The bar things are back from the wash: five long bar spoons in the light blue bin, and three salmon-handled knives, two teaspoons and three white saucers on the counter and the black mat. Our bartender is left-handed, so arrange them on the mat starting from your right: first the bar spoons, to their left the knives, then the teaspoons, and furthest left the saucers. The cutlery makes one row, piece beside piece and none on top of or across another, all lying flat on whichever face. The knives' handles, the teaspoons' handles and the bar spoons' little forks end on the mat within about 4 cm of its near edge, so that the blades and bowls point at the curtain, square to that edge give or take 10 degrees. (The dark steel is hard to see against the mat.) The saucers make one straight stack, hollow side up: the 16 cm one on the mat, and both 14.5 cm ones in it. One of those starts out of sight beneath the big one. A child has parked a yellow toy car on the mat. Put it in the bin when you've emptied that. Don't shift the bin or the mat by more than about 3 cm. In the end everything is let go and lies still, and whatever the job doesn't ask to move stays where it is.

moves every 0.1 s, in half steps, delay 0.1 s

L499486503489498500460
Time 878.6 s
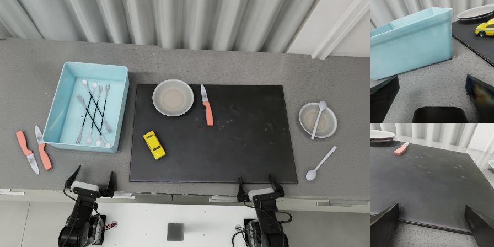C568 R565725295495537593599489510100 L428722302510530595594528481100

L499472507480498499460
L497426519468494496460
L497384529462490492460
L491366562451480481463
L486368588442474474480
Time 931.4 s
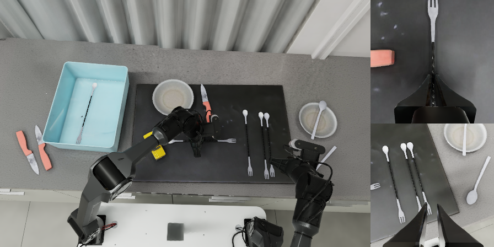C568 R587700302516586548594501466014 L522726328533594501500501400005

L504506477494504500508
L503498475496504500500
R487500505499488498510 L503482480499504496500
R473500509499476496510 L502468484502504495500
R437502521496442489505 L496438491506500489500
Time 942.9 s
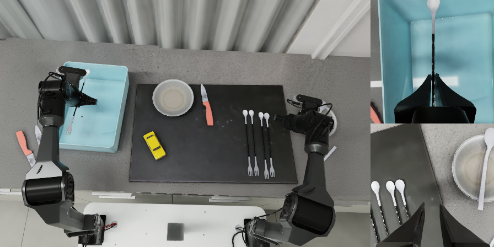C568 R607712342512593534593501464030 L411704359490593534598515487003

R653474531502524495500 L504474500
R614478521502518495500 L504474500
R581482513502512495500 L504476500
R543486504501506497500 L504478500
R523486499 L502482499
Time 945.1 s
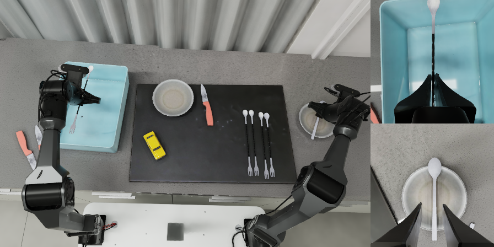C568 R632715349516594530589500453030 L422696358495591541598512485003

R519578514488498507500 L666472461508506482498
R511552506493500505500 L671490459503508481498
R506534504495500504500 L671504459499508481498
R503524503 L671524459493506483498
R503520501 L670538462490504485498
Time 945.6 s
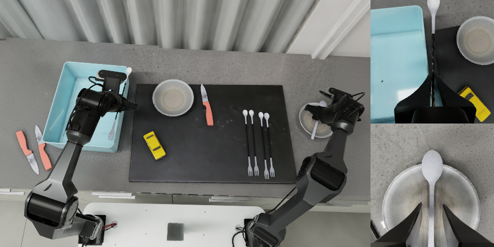C568 R634726350512596524589500454030 L458692349511589543598499479003

R502516499 L671548465488502487498
R502512499 L674554471488502487498
R500512500 L674552471490500487498
R499512498 L673552469490496487498
R497514499497500503470 L673550469492494486498
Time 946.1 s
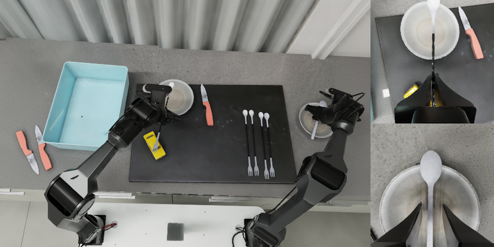C568 R635726350512596524589500454030 L490700342520591536597488478003

R497512499497500503470 L672548467494492485498
R499510498499500503484 L671546465497488482498
R499506498499500503494 L671544465497486477498
R499506498499500503494 L671540463498484475498
R499506498498500501494 L671536465497484471498
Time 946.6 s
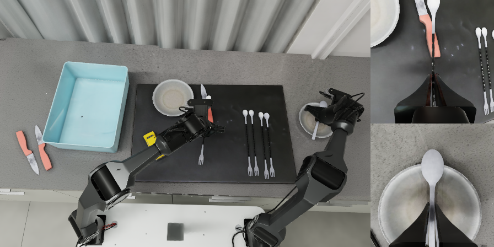C568 R635727350512596524589501454007 L530712334530590532596473487003

R498496501500500500494 L653532467499484470498
R496484501503500497494 L636526469500486472498
R497456503508500493494 L592528478501490482498
R497430503513500488494 L556530484501492491498
R495422504515500490494 L523522493502496499498
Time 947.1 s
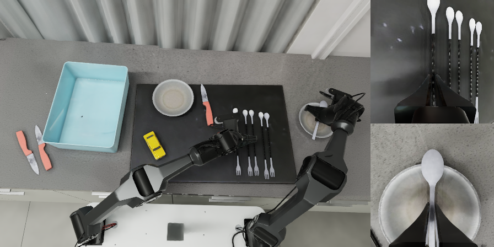C568 R635725350513596525589500454007 L554725327538587531592461498003

R495426504515500490494 L512510497
R497448503511500491494 L505502496
R498464505509500494494 L504506494503500503498
R498474505505500496494 L504506494
R498478505505500496494 L501504493
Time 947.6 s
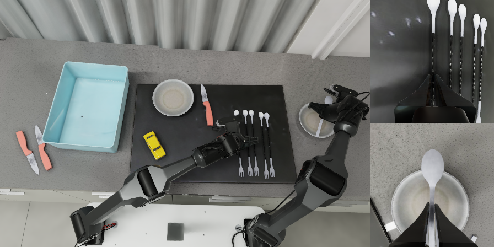C568 R635718350516594530589500454007 L556726328538587532592460499003

R498478505505500496494 L501504493503502503514
R498478505505500496494 L501504493503502503513
R498480505 L500496494504502500508
R500484504 L493488494
R501490502 L494472496504500499500
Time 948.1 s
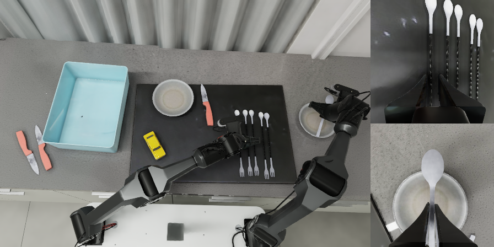C568 R635716351517594531589499454007 L557726328539586532591459498014

R499496503 L494456496505500496500
L484424498508502493500
L475394502511504489500
L432388497508512499500
L391402492504520511500
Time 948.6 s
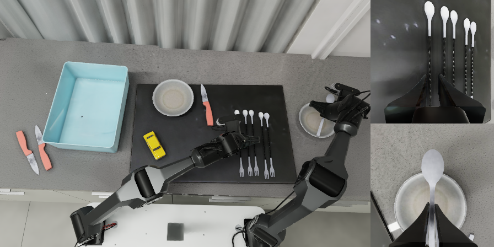C568 R635715351517593531589499454007 L553717326541585533591459495014

L355420487501524519500
L337430486502528521500
L333434481503528518526
L332440479502528514525
L332452479502524510512
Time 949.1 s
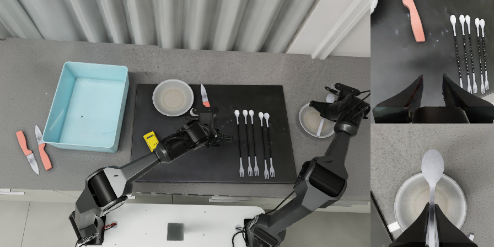C568 R635715351517593531589499454007 L520703324533591526594472479039

L333464477503522507500
L335480476506516504500
L335490476508512503500
L338500477513506499500
L342504482516500496500
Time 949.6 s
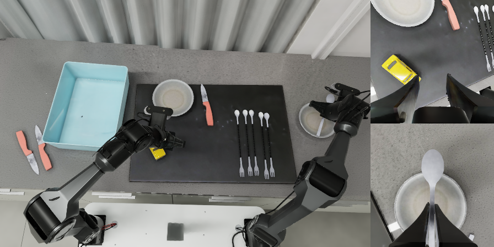C568 R635715351517593531589499454007 L487696319533591526592476469039

L343508486522490495500
L344510487526484496500
L345514489532474498500
L346516493535466501500
L345524496535454507500
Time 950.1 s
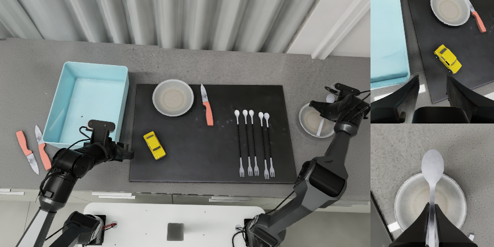C568 R635715351517593531589499454007 L450694314530583547595479476039

L345530500535448512500
L341540502529442518500
L340544504524440523500
L335546504515440522500
L331550503508440520500
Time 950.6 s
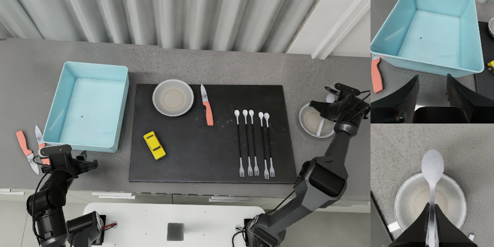C568 R635715351517593531589499454007 L417700309495570571599495512039

L339548502500448515500
L347546501494456511500
L383540504493470503500
L414534507494480500500
L450526509498488494500
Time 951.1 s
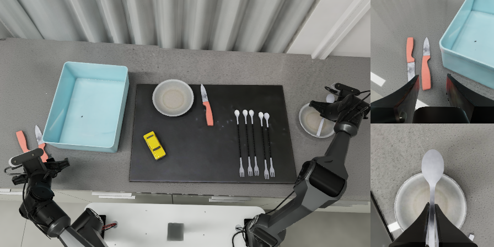C568 R635715351517593531589499454007 L388706307463568564590510541039

L470522510499492492500
L480520510501494491500
L483520511501494491500
L486518512501494491500
L486520512500494489500
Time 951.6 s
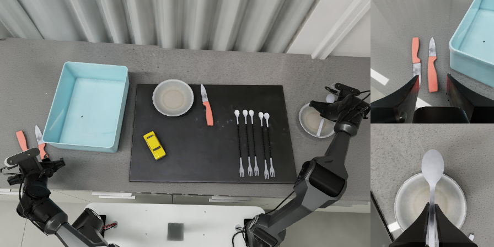C568 R635715351517593531589499454007 L386707307462568563590511542039

L489516509501496491500
L493510505501498493500
L497504503
hold
hold
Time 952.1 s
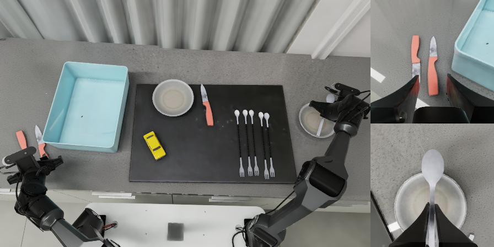C568 R635715351517593531589499454007 L384709308464569563589507544039

hold
hold
R483500496498500501494 L498516505494500496500
R467502492497502503494 L494530511489502489500
R419504481494502507494 L486558523481502480500
R380508471491502510494 L479576534476504473500
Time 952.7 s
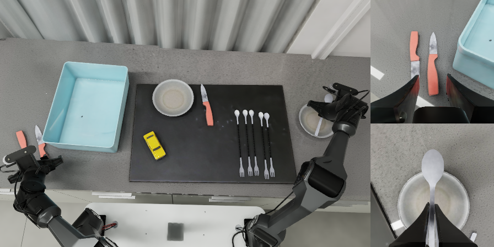C568 R631715350517594531589499454007 L383713309467573560590505544039

R348510464491498510494 L484570530480504476500
R335512459491496510494 L491556521484504481500
R329516457490494508494 L501536513488502487500
R331518456490492506494 L506522510494502490500
R331522456491486504494 L507510508497502493500
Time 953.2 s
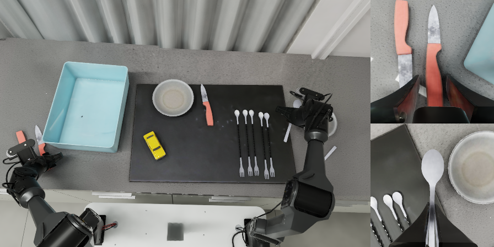C568 R598714344511596527590502457007 L381728313481585548590496543039

R333524455492484501494 L507504506498504494500
R333526455492480501494 L510504503
R335526454494478500494 L513504499
R338528456494476500494 L514504497497504497461
R338528456493476499494 L514504497497504497461
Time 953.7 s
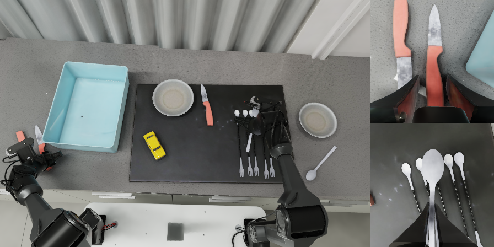C568 R557715335504596528596504473007 L380728315482586548590495544025

R338530457495476498494 L514502497497504497476
R340530457497476497494 L514502497497504497477
R341532458497478497494 L514502497497504497477
R341532463499480496494 L514504497
R356534470499486496494 L511492496501502502490
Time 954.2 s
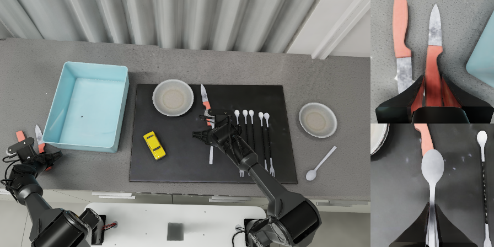C568 R525716327496595530599507489007 L380728315482586548590495543024

R376534475500488496494 L508480493505502507490
R420548485496494491494 L501452491511500517490
R457562494494496485494 L492426490519498527490
R487562501493498481494 L486426493519496527490
R503554503493498481494 L485438495517494521490
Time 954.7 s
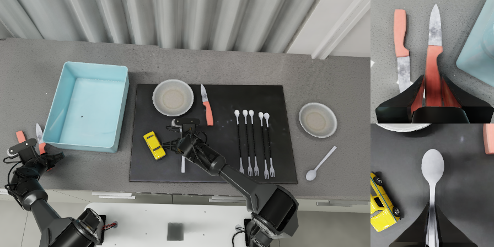C568 R502722322494596529600507496007 L382722313478582552591499541024

R510540504496498484494 L484462498512494514490
R510532504497498486494 L484474498508494510490
R512526502497498488494 L483482500506494509490
R512522502497500488494 L484484502505496507490
R513518501497500488514 L484484502505496507490
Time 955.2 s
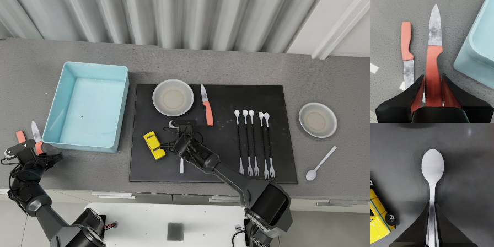C568 R502726322497596527600504497007 L383718312474579555591502541024

R513518501497500488514 L483484500505494507490
R515518500497498488510 L486484502505496507490
R515520500497498488500 L486484503505496507490
R514516498496500491500 L489488504504498505490
R512512497497500493500 L493490503
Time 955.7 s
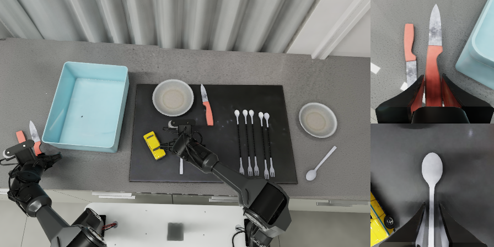C568 R502727323499596527600502497019 L381717312472578556591503542024

R510500498 L496494501
R507492497502500499500
R506472498504500505500
R504456499506502510500
R519434494510500515500
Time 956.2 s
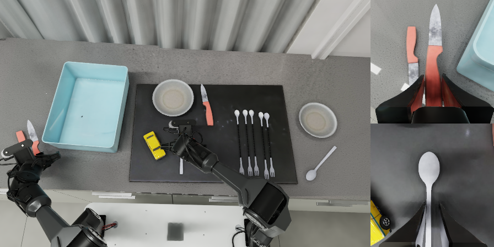C568 R503725323499596528600501497019 L381716313471577556590503543024

R537422489511498517500
R587436476506496510500
R629454467501494502500
R656468459501496497500
R665474455502498499500
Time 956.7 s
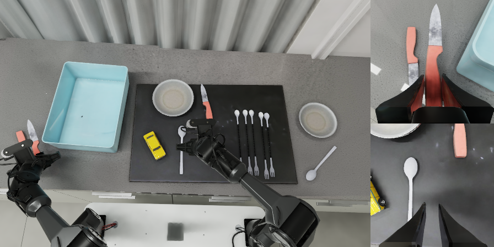C568 R522712318494594533600506500019 L381716313471577556590503543024

R667476454507506501500
R665478455512512502500
R664480458515524500500
R662480458516530498500
R663482460515542494500
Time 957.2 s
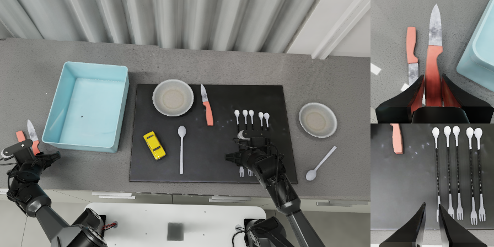C568 R559705307500590543599506488019 L381716313471577556590503543024

R662482463514548492500
R654484466509550490500
R646484471505550491500
R610490484500536496500
R578492496501524497500
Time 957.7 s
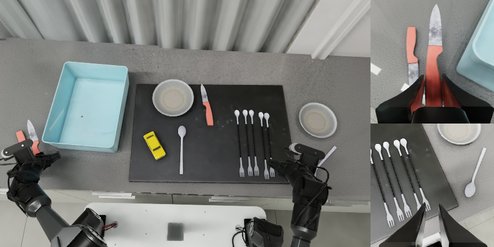C568 R589701298522587544590500456019 L381716313471577556590503543024

R541494511503512501500
R518498519504504505500
R508502525503502507500
R506504526502500506500
R506504526502500506500
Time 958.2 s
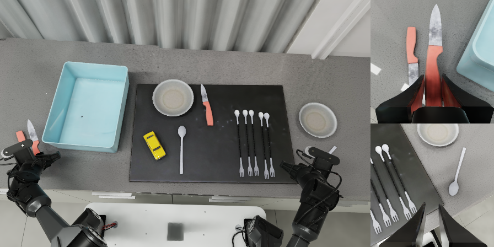C568 R596699295527586543586497450019 L381716313471577556590503543024

R503502525504500505500
R505500522504500505500
R504498516
R504498509
R501498504
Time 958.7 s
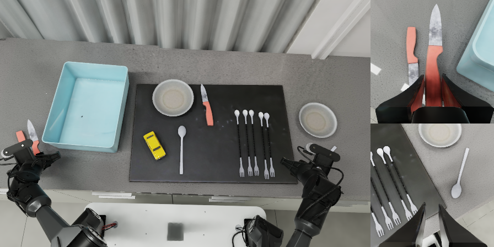C568 R596700298525587543587500450019 L381716313471577556590503543024

hold
hold
hold
L500484500
L500470500503500501490
L504428500
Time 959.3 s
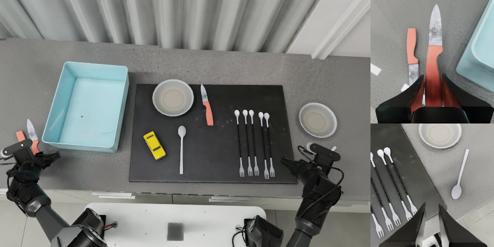C568 R596700298525587543587500450019 L380715313470577557591503542024

L508396499
L548380496500504496490
L587384491499510492490
L634428491500522489490
L662466491501530487490
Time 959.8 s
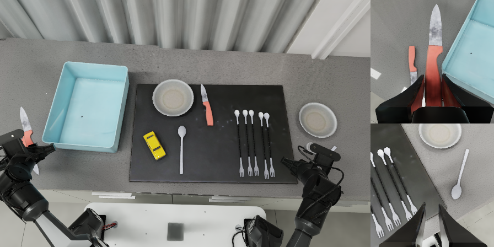C568 R596700298525587543587500450019 L392690313475575561593501537024

L673496491498542484490
L671506491497550482490
L669514492489556483490
L668516495485560484490
L666514495478554487490
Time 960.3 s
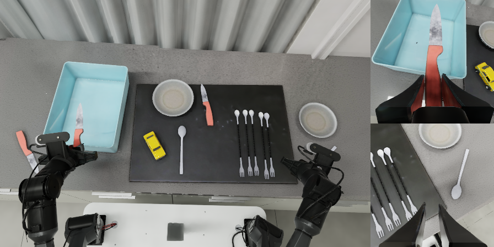C568 R596700298525587543587500450019 L427688311506576565600490502024

L668508499475550493490
L668512504474540500490
L668514504475532503490
L669514503481520507490
L668512505487512510490
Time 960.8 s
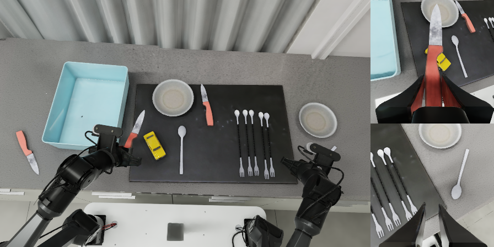C568 R596700298525587543587500450019 L468689309532585542593480469024

L668520505491500510490
L664524505495492509490
L659542503499484507490
L652552503501478508490
L647566506507472506490
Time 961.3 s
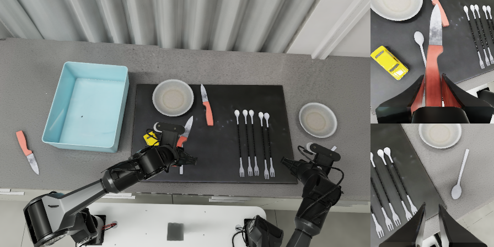C568 R596700298525587543587500450019 L502695309529589535594480472024

L643570507510470503490
L637570507514466497490
L636562510518464491490
L619552510521468487490
L601540511522472485490
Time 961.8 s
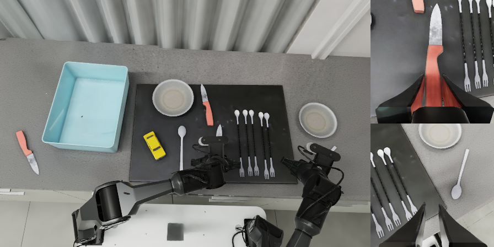C568 R596700298525587543587500450019 L537718307521589541598479495024

L561528512520480492490
L529518512519488499490
L503500514517496504490
L496504510514500507490
L490506508513500510490
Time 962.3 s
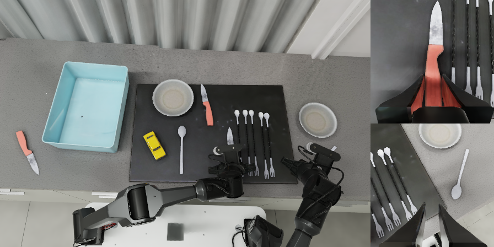C568 R596700298525587543587500450019 L547726308520586546597476503024

L490510506513500510490
L490508506510502509490
L490508508510502509490
L490508508510502509514
L490508506510500509512
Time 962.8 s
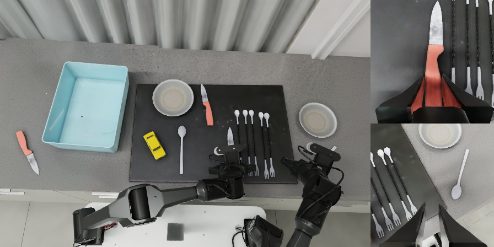C568 R596700298525587543587500450019 L547726308519586547597477503025

L490498506510500504509
L481492507509500507500
L480476508510500504500
L480458508511498500500
L480418510511498489500
L479378513513496480500
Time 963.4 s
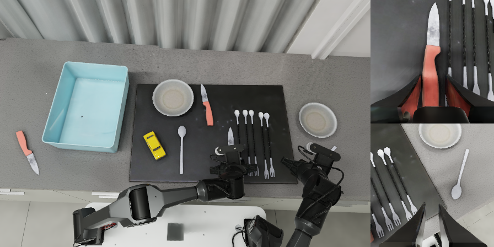C568 R596700298525587543587500450019 L548725307522586547597475502035

R487502512498494501527 L445376518509496485500
R474504521498486501527 L412388527507494495500
R441508547493470505515 L363422534499492509500
R416512569488456507500 L327446542494492517500
R393514588483448507500 L306460542490488519525
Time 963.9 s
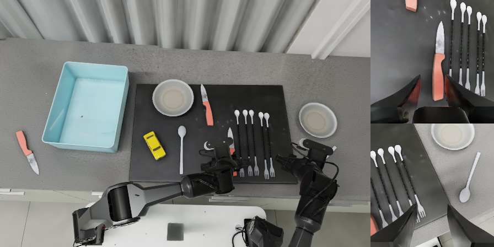C568 R588700305516588545593501464045 L533713309523588542596472507035

R381518595481446506500 L300464540490486517525
R374518598480452504500 L299470536488480513512
R373518597480458504500 L299476531487478512500
R372516595486466502500 L308482526489474509500
R373516592487470499500 L316490525490472506500
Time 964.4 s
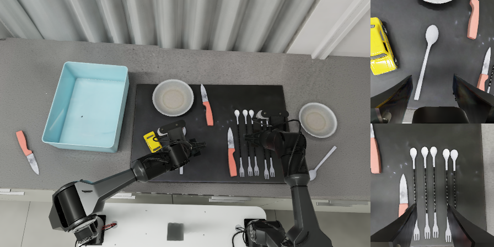C568 R565704326499593536600503495045 L500709316514593533595477523059

R374514589491476499500 L356494517492478507500
R376510589496478500500 L392498509495484509500
R384504581500484500500 L434500501499492509500
R392500574502488499500 L455502496500498511500
R423492548504492499500 L469502493500500511500
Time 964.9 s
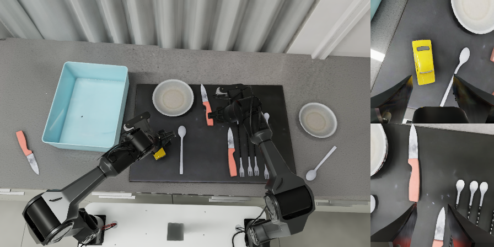C568 R536711350492595530599505513045 L480707320512595529590477537059

R449484529504496500500 L472502494502500510500
R478474505 L472502494502500510500
R495468493 L473502496502500510500
R502466484 L478502498502500510500
R504464483 L483502500501500508500
